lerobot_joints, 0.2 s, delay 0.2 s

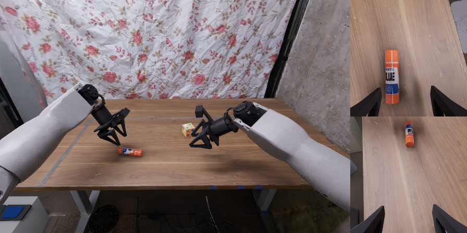R joints -55 -37 52 91 -31 -42 52, 662 -8 137, 17 77 -62, 98 -21 1, 57. L joints 63 44 -51 -67 3 7 98, 699 279 109, -11 -49 -87, -98 21 1, 58. Torso joints -380. Base. Camera 150 59 549, 85 0 -52, 0 -100 0
{"right_j1.pos": -55.5, "right_j2.pos": -37.3, "right_j3.pos": 51.8, "right_j4.pos": 91.3, "right_j5.pos": -31.5, "right_j6.pos": -42.3, "right_j7.pos": 51.9, "right_grip.pos": 63, "left_j1.pos": 63.4, "left_j2.pos": 43.7, "left_j3.pos": -50.5, "left_j4.pos": -66.5, "left_j5.pos": 3.1, "left_j6.pos": 6.6, "left_j7.pos": 97.9, "left_grip.pos": 64, "t1.pos": -380.0, "forward.pos": 0.0, "left.pos": 0.0, "turn_left.pos": 0.0}

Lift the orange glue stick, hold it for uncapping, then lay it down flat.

{"right_j1.pos": -55.5, "right_j2.pos": -37.3, "right_j3.pos": 51.8, "right_j4.pos": 91.3, "right_j5.pos": -31.5, "right_j6.pos": -42.4, "right_j7.pos": 51.9, "right_grip.pos": 64, "left_j1.pos": 63.4, "left_j2.pos": 43.7, "left_j3.pos": -50.5, "left_j4.pos": -66.5, "left_j5.pos": 3.1, "left_j6.pos": 6.5, "left_j7.pos": 97.9, "left_grip.pos": 65, "t1.pos": -380.0, "forward.pos": 17.0, "left.pos": 0.0, "turn_left.pos": 0.0}
